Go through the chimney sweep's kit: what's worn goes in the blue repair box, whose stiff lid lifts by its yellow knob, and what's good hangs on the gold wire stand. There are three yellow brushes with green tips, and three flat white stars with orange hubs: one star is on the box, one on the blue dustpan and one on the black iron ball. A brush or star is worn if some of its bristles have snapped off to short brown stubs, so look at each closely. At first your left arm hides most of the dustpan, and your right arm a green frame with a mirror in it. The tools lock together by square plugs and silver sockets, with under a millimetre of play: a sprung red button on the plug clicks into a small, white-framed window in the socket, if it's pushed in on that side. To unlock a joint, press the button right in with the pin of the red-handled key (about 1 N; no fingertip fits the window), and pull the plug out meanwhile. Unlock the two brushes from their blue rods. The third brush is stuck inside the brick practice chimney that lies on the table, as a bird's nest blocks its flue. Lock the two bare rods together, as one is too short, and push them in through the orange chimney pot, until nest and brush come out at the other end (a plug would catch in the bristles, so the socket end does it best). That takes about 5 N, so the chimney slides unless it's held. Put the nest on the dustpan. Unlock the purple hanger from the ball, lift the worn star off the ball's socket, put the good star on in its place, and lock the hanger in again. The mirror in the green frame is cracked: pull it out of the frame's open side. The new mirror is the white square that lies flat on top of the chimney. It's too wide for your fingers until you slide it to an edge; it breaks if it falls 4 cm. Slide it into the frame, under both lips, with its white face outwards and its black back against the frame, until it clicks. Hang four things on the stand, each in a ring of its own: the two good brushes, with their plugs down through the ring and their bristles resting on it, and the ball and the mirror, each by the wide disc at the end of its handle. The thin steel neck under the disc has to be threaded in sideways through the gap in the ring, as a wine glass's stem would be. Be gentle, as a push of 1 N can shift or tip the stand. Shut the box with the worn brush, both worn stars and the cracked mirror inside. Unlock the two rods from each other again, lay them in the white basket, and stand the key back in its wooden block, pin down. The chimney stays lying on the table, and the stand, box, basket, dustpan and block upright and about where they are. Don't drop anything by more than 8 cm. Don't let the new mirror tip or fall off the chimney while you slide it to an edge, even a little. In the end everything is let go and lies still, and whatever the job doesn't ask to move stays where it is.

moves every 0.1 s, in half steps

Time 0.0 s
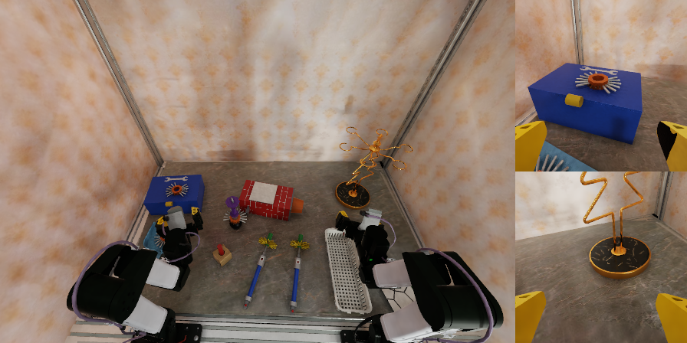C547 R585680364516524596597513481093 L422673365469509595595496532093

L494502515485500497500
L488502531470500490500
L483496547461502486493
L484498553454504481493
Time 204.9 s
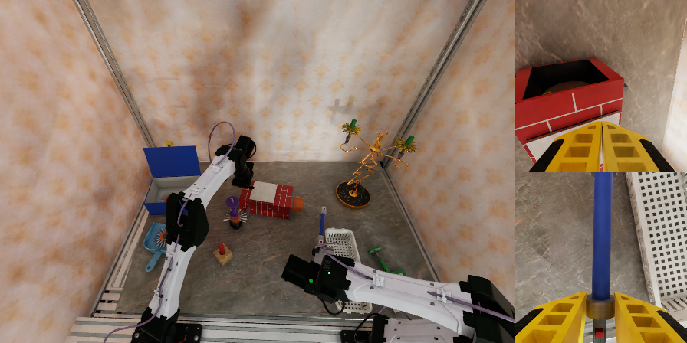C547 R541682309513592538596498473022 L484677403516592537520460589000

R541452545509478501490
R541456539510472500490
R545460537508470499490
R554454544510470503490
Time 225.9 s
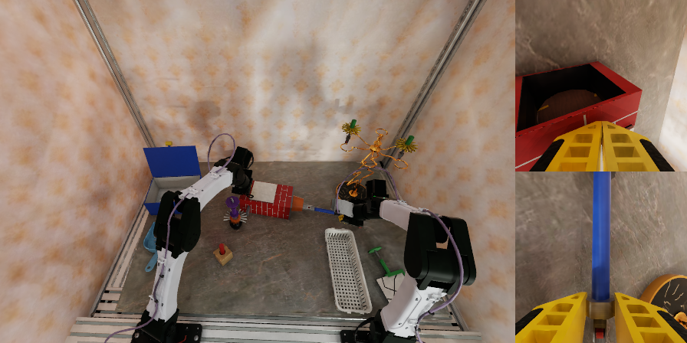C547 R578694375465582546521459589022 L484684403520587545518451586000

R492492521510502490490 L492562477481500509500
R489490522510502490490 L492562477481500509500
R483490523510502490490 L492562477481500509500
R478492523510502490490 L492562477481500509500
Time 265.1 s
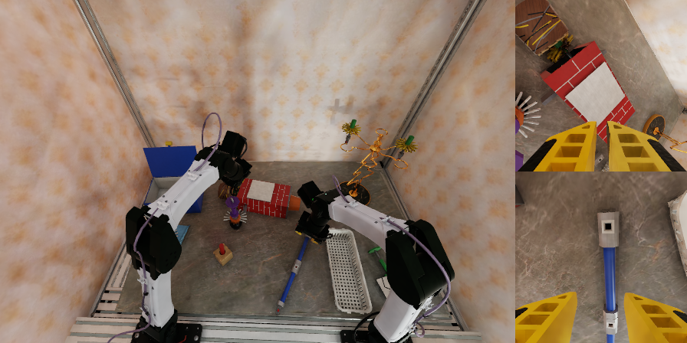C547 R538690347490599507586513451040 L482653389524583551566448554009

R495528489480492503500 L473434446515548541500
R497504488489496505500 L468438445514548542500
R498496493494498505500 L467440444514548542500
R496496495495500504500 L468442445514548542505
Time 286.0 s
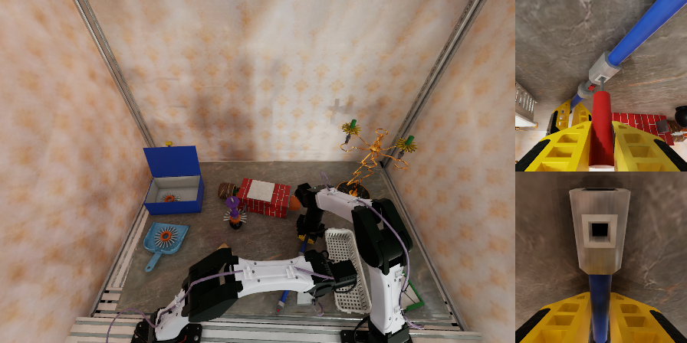C547 R540704351493599486589500455014 L529688323494582557400497494015

R499428502 L503446502502500487490
R514412488501494498490 L480432503503500485490
R531408468501490496490 L458416507503500485490
R547408450499486494490 L442408508505500484490
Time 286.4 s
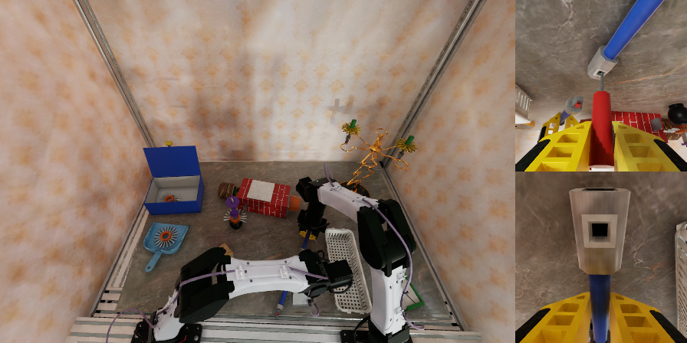C547 R541695351494599485591499457014 L524684322494582556400497494015

R561424440501480491490 L451412516502496477490
R572448431501474488490 L455430521498492476490
R582472421498470486490 L460444525494490474490
R584484422499468484490 L471452523492488470490
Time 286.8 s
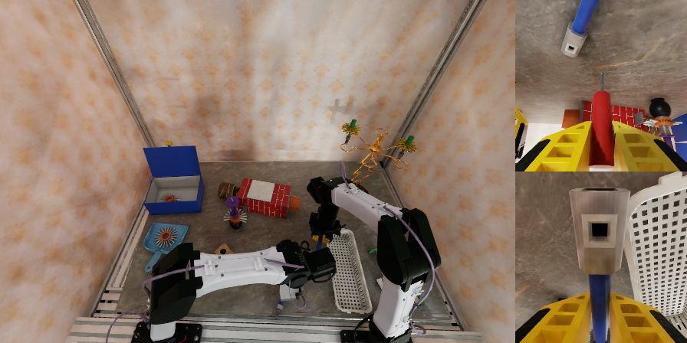C547 R551688342498599483594496467014 L513678324495585553401502488015

R583486427502466487490 L479452522490486463490
R581486430505466486490 L488450523491484459490
R559486454505474489490 L499454519494488464490
R557494455505472489490 L499456519494484461490
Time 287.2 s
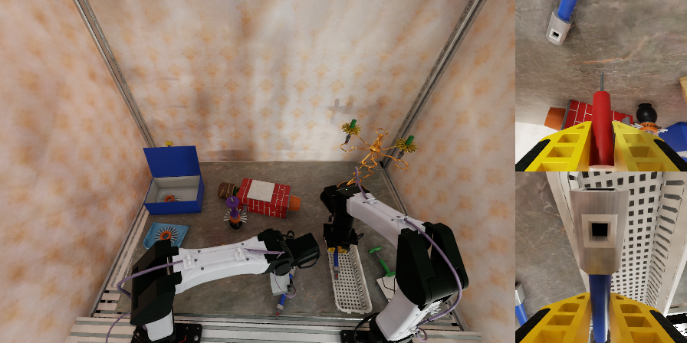C547 R561686332505598483598492480014 L507675326499588547402509481015

R563502452504470488490 L496460519492482457490
R567506445504470488490 L489460522492480457490
R554524467509478491490 L484458528491476451490
R537548487512486494490 L485462531488474445490
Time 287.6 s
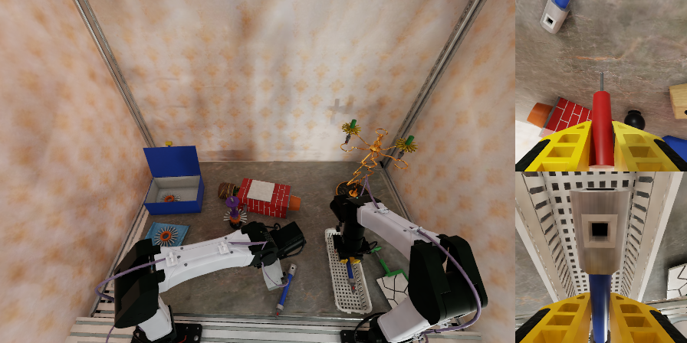C547 R569689323510597480599488491014 L501675329504592540407518469015

R523574502512490494490 L479470532485472442490
R518584513515494496490 L481470533486470441490
R511562523515496496490 L486470532486472438490
R508540523515498496490 L491468533486472438490
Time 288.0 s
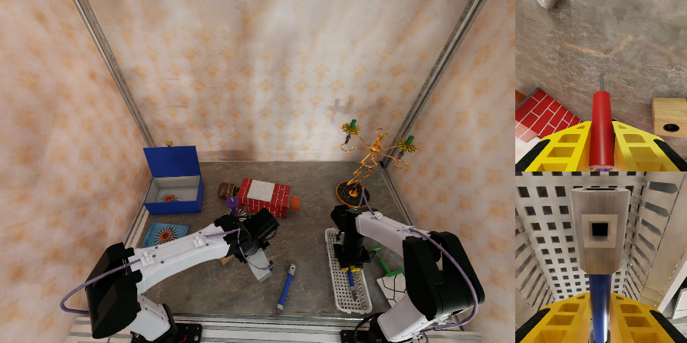C547 R571698322511597480599488494014 L490677332514594530418529450015

R505518524515498496490 L490466535487472436490
R507512515512498497490 L493464537489472437490
R509510509508498496490 L491464536490472439490
R508510506508498496490 L492462539490474439490
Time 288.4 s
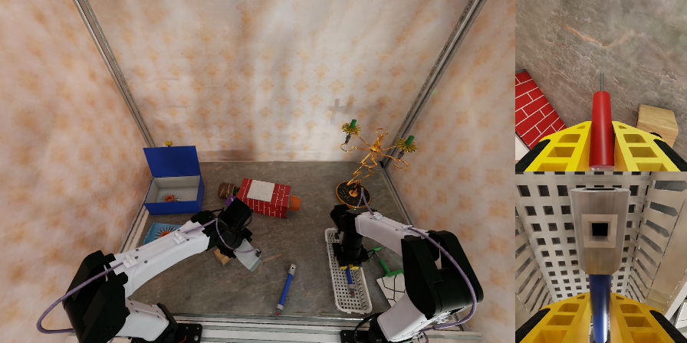C547 R571700323511598483599488494014 L482679335528593523436536432015

R506506505508500496490 L489462539490474439490
R505504504505500496490 L488460541493474438490
R504498505 L488460541495474439490
R501496506 L488458541495476439490
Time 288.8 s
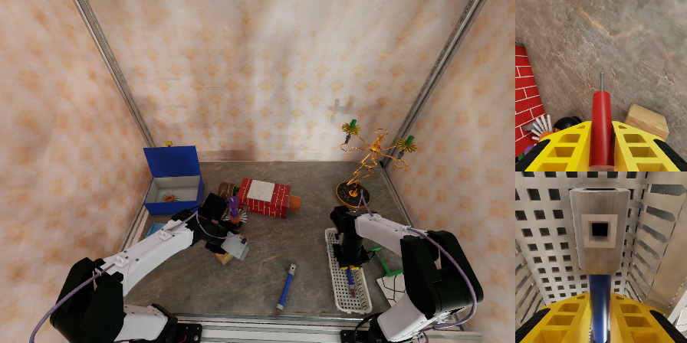C547 R572701324513598485599486494014 L474681339543589518458537417015

R499496502 L485456544496476440490
R499496502 L483456544496476440490
R498496499 L483458544497476443490
R498496499 L481460543496476445490
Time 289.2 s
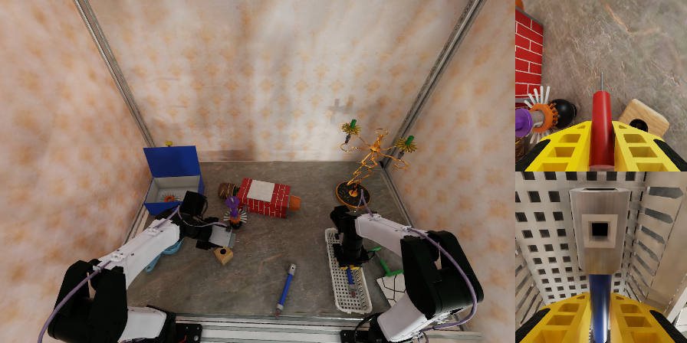C547 R572701324513598485599486494014 L466681343557580519482534408015

R498496499 L478464543496476445490
L474472543492476447490
L472476542492476447490
L471476543492476447490
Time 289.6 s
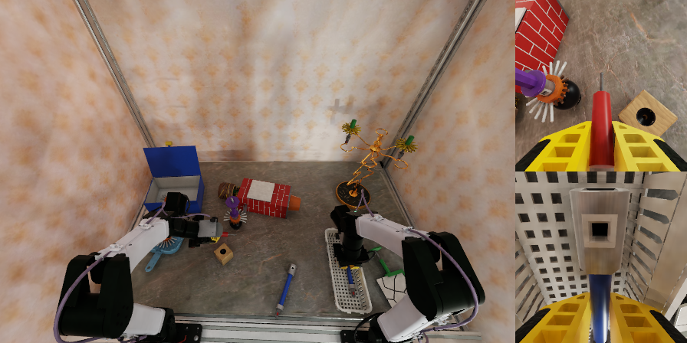C547 R572700324513598486599486494014 L459682347569569522505525403015

L469480542493476448490
L465484544492476450490
L466490540495478452490
L470492538499480457490
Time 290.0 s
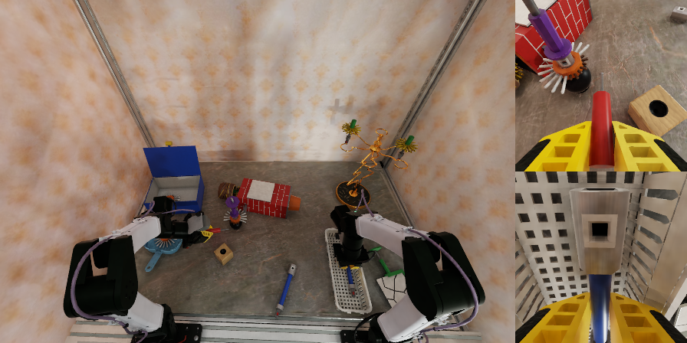C547 R572700324513598486599486494014 L452685351578557526525510404015

L478490533502484464490
L489482529507492473490
L490480530509494477490
L487480528509492477490
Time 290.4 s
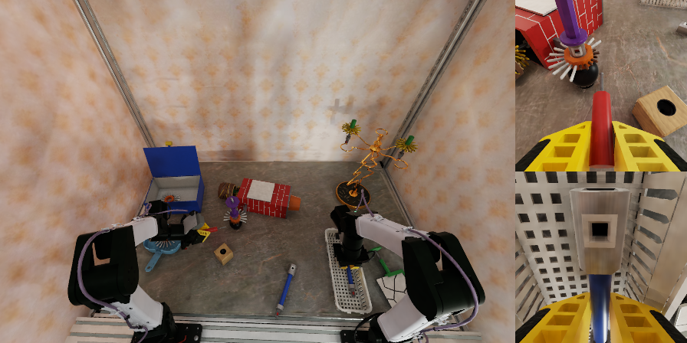C547 R572700324513598486599486494014 L449687353582550529532502405015

L484482528508492479490
L486482527510492480490
L488484523509494481490
L488484523509494481490
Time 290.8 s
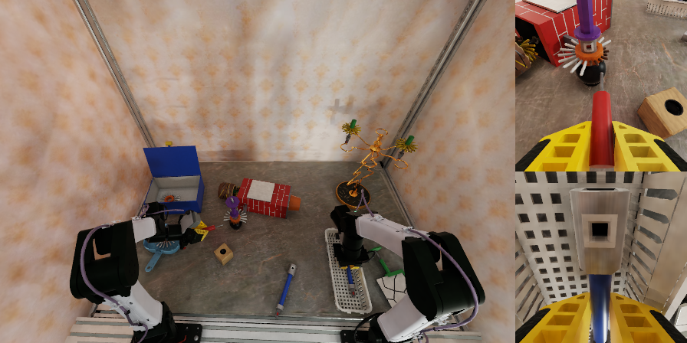C547 R572700324513598486599486494014 L447688355583546531537497407015

L486486522507494483490
L489484522511496485490
L493480520513498489490
L497476518514498491490
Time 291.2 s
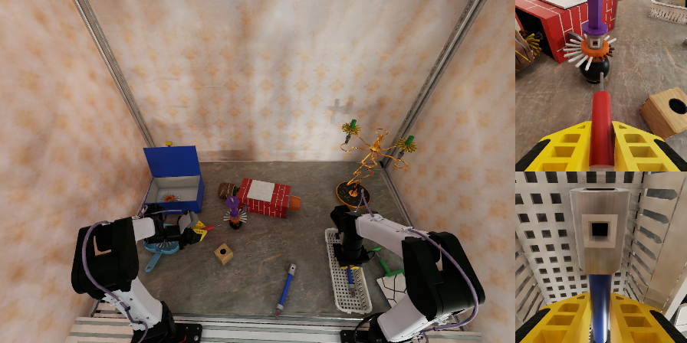C547 R572700324513598486599486494014 L445689355584544533539494408015

L498476516514500491490
L498476516515500493490
L498476516515500493490
L498480513512500494490
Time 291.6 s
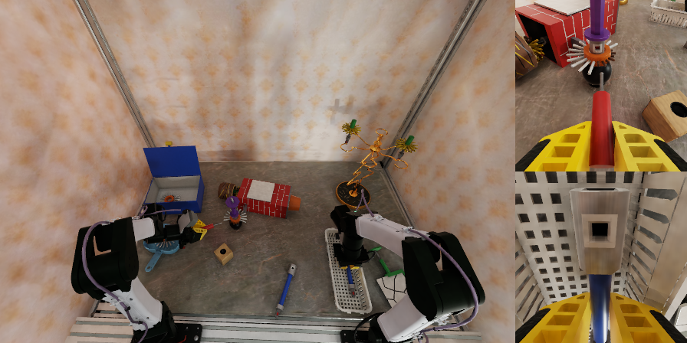C547 R572700324513598486599486494014 L445688356585541534539496408015

L497484510510500497490
L500490507507500498490
L499494504
L500496503
